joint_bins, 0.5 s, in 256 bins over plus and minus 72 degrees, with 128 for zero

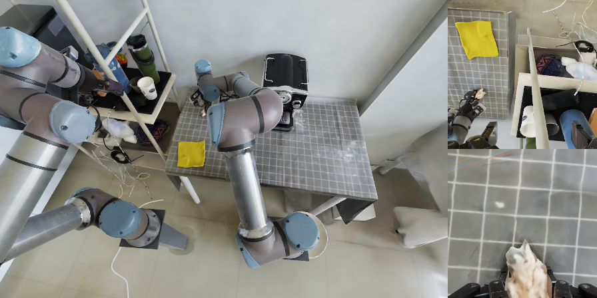R joints 111 -42 70 -118 -90 -69, 665 85 11, 0 0 -100, -100 0 0, 46. L joints 72 -127 112 -103 -81 -15, 377 361 434, 49 -1 -87, 1 100 0, 88. Camera -107 -86 930, 49 6 -87, 7 -100 -4

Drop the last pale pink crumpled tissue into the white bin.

128 121 123 140 128 128 19 128 128 128 128 128 128 255
